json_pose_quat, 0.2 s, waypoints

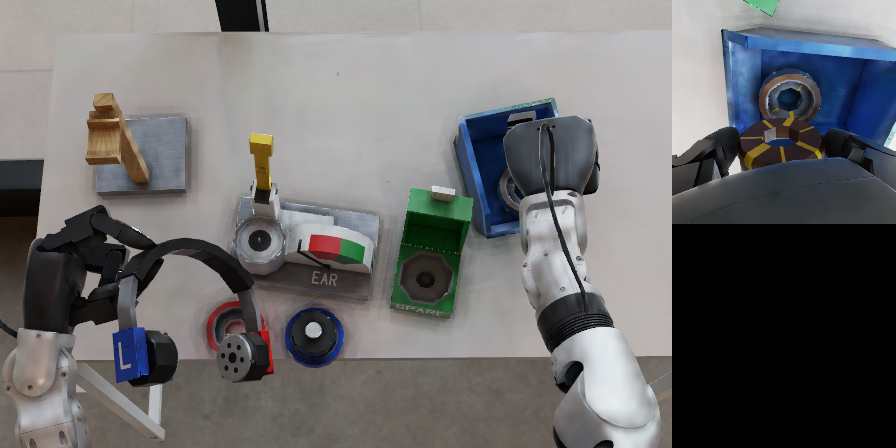R 431 -229 72, 12 -15 -98, 96 27 8, 62, tips -28 50 130, -30 122 127, -56 47 56. L 307 154 224, 18 -97 14, 89 22 40, 9, tips 9 70 123, 6 82 127, 44 34 51. Camera 39 1 1029, 34 -1 -94, -3 -100 0
{"right": {"position": [0.431, -0.229, 0.072], "rotation": [0.094, 0.604, 0.791, -0.021], "gripper": 0.062, "thumb": [-0.028, 0.050, 0.130], "index": [-0.030, 0.122, 0.127], "middle": [-0.056, 0.047, 0.056]}, "left": {"position": [0.307, 0.154, 0.224], "rotation": [0.668, 0.516, 0.407, -0.349], "gripper": 0.009, "thumb": [0.009, 0.070, 0.123], "index": [0.006, 0.082, 0.127], "middle": [0.044, 0.034, 0.051]}}

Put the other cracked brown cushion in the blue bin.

{"right": {"rotation": [0.096, 0.604, 0.791, -0.020], "gripper": 0.076}, "left": {"position": [0.307, 0.154, 0.223], "rotation": [0.667, 0.515, 0.409, -0.351], "gripper": 0.000, "thumb": [0.009, 0.071, 0.122], "index": [0.006, 0.083, 0.127]}}
